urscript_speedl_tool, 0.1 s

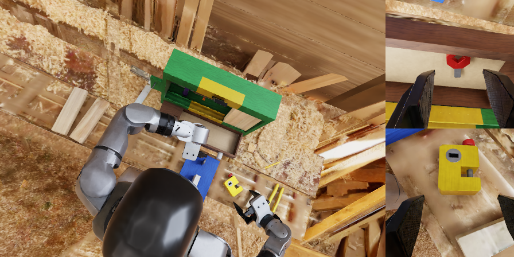R 319 813 -54, -38 71 59, 84 0 54, 70. L 130 798 177, 5 97 25, -98 0 21, 46. Camera 857, 16 96 23, 99 -16 0

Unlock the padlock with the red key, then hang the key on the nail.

speedl(in_tool([-0.014, -0.004, 0.071, 0.02, -0.01, 0.02]), a=5) # right
rq_move(43) # right
speedl(in_tool([-0.001, 0.008, 0.050, 0.00, -0.02, -0.05]), a=5) # left
rq_move(111) # left
